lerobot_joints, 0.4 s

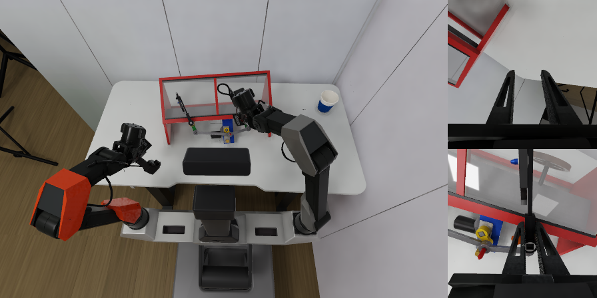R joints 38 113 -78 15 -17 6, 384 -84 138, 69 17 -71, 39 -91 16, 12. L joints -20 72 -38 20 12 118, 235 302 127, 62 1 -78, -57 69 -44, 33. Camera -194 -37 892, 48 3 -87, 4 -100 -2
{"right_j1.pos": 38.0, "right_j2.pos": 113.5, "right_j3.pos": -78.4, "right_j4.pos": 14.9, "right_j5.pos": -16.9, "right_j6.pos": 6.5, "right_grip.pos": 12, "left_j1.pos": -19.7, "left_j2.pos": 71.7, "left_j3.pos": -38.2, "left_j4.pos": 20.4, "left_j5.pos": 12.5, "left_j6.pos": 118.5, "left_grip.pos": 32}

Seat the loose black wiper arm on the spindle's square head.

{"right_j1.pos": 37.7, "right_j2.pos": 114.1, "right_j3.pos": -78.0, "right_j4.pos": 13.8, "right_j5.pos": -16.8, "right_j6.pos": 6.5, "right_grip.pos": 0, "left_j1.pos": -19.7, "left_j2.pos": 71.7, "left_j3.pos": -38.2, "left_j4.pos": 20.4, "left_j5.pos": 12.5, "left_j6.pos": 118.5, "left_grip.pos": 32}
